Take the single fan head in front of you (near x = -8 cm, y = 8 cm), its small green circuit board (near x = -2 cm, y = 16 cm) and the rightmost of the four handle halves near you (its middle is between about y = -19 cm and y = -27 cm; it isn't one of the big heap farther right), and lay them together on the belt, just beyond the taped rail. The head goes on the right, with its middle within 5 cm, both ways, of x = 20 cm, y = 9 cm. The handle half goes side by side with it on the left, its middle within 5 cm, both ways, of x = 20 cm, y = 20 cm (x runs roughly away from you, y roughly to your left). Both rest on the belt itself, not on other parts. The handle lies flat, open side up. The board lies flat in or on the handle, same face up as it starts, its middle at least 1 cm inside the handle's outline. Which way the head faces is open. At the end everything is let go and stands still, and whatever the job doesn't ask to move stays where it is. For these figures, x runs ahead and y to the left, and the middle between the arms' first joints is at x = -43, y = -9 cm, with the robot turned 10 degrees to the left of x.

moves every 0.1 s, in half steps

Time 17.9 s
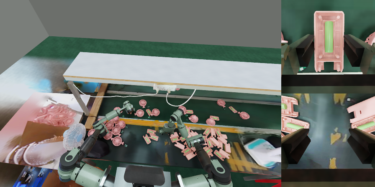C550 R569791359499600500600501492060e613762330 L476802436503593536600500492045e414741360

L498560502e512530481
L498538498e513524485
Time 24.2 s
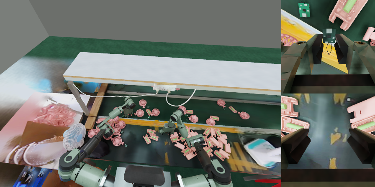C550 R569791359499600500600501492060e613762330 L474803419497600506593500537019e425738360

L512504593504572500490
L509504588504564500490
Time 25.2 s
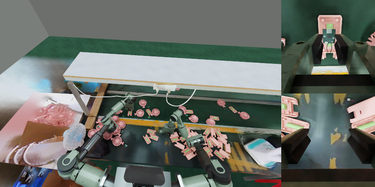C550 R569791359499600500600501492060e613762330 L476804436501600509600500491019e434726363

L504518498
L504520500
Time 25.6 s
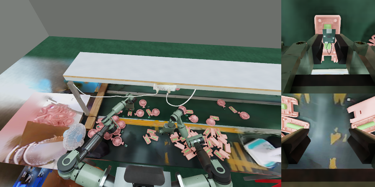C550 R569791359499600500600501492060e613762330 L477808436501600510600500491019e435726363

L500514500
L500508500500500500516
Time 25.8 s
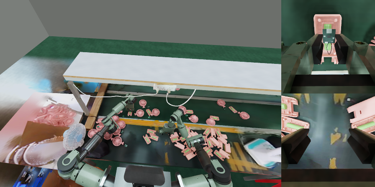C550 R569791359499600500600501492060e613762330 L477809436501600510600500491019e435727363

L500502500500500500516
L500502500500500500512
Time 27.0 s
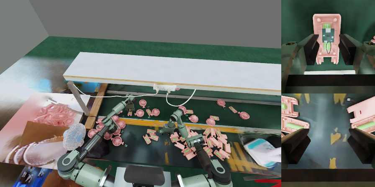C550 R569791359499600500600501492060e613762330 L477808436501600510600500491033e435727363

L500456496502500500506
L497436492504498500506
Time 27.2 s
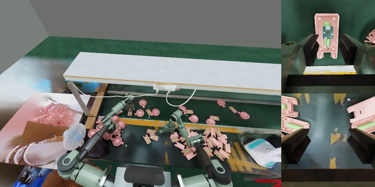C550 R569791359499600500600501492060e613762330 L477805435501599510600500491034e433727363

L493438483508500499523
L490442473514500499520
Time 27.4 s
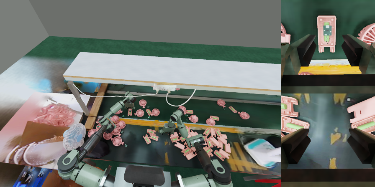C550 R569791359499600500600501492060e613762330 L477795433502599515600500492049e427729364

L488462477512500499521
L491480485508502499510
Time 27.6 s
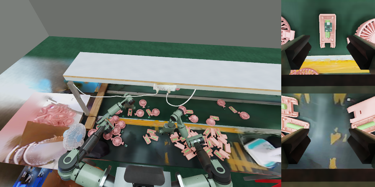C550 R569791359499600500600501492060e613762330 L476791431502598519600500491060e423733363

L495492492504500502506
hold
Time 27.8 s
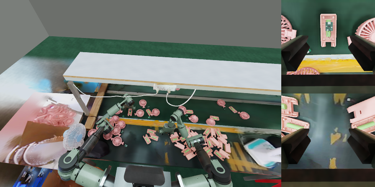C550 R569791359499600500600501492060e613762330 L476790431502598520600500491063e422734363

hold
hold
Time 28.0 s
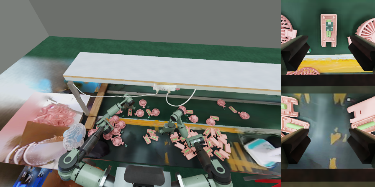C550 R569791359499600500600501492060e613762330 L475790431502598521600500491063e422734363

hold
hold
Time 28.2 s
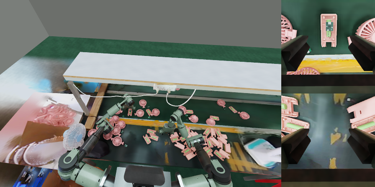C550 R569791359499600500600501492060e613762330 L475790431502598520600500491063e422734363

hold
hold
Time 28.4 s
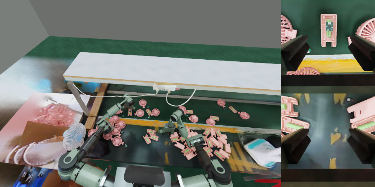C550 R569791359499600500600501492060e613762330 L475790431502598520600500491063e422734363

hold
hold
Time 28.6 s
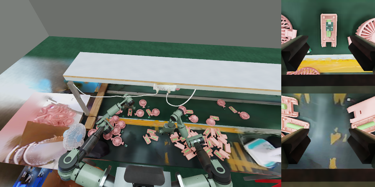C550 R569791359499600500600501492060e613762330 L475790431502598520600500491063e422734363

hold
hold
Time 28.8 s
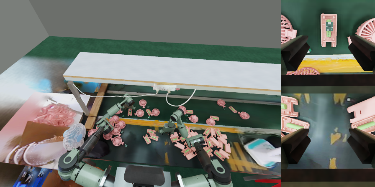C550 R569791359499600500600501492060e613762330 L475791431502598520600500491063e422734363

hold
hold
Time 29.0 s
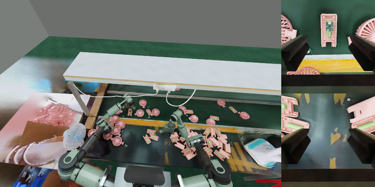C550 R569791359499600500600501492060e613762330 L475791431502598520600500491063e422734363

done
